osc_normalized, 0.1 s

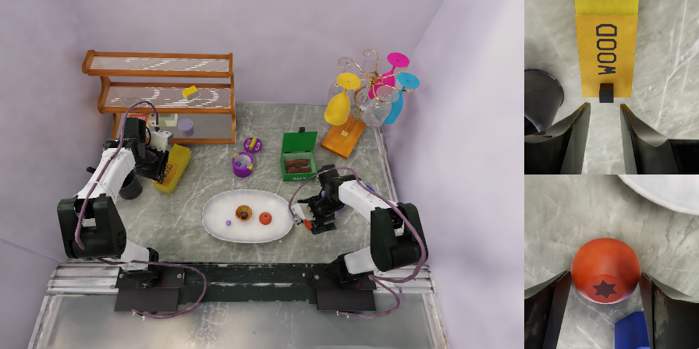R 190 -229 21, -13 36 -92, 93 36 1, 70. L 310 315 109, 36 -13 -92, -31 -95 1, 29. Camera -156 5 976, 48 -4 -87, 0 -100 5

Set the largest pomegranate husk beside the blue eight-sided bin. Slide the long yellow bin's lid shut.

[0.002, 0.001, 0.002, 0.000, 0.000, 0.000, -0.27, 0.000, 0.000, 0.000, 0.000, 0.000, 0.000, 0.34]
